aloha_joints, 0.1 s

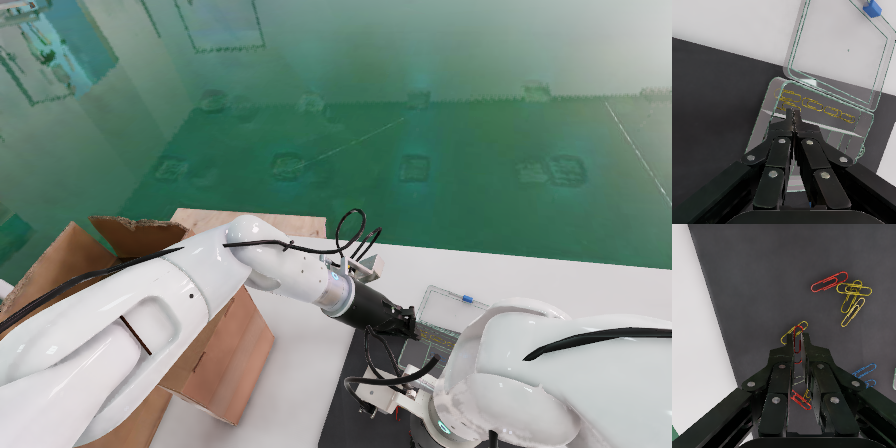R joints 95 -83 -94 83 -110 -76 92, 335 -9 48, 3 10 -99, 97 -26 0, 6. L joints -84 76 62 -27 85 57 -96, 511 15 36, 19 -54 -82, 18 -80 57, 0. Camera 225 20 713, 60 25 -76, 26 -96 -12
[-1.471, 1.325, 1.083, -0.468, 1.476, 1.002, -1.684, 0.00, 1.665, -1.449, -1.636, 1.448, -1.921, -1.329, 1.600, 0.07]

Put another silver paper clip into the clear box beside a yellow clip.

[-1.469, 1.329, 1.089, -0.465, 1.482, 1.003, -1.686, 0.00, 1.664, -1.447, -1.635, 1.451, -1.920, -1.329, 1.604, 0.00]
